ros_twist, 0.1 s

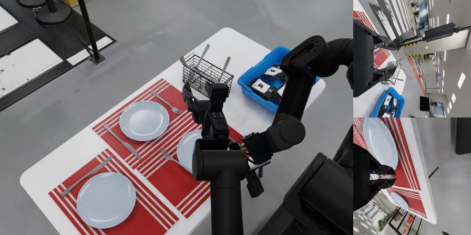R 351 198 68, 48 44 -76, -2 87 50, 14. L 506 59 290, 82 -53 -19, -56 -81 -16, 60. Camera 38 577 1059, 44 -40 -80, -68 -73 -1

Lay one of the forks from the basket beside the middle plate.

right_twist: {linear: {x: -0.019, y: 0.021, z: -0.057}, angular: {x: 0.02, y: -0.01, z: 0.04}}
right_gripper: {position: 0.000}
left_twist: {linear: {x: 0.037, y: -0.121, z: -0.022}, angular: {x: 0.20, y: 0.16, z: -0.26}}
left_gripper: {position: 0.051}
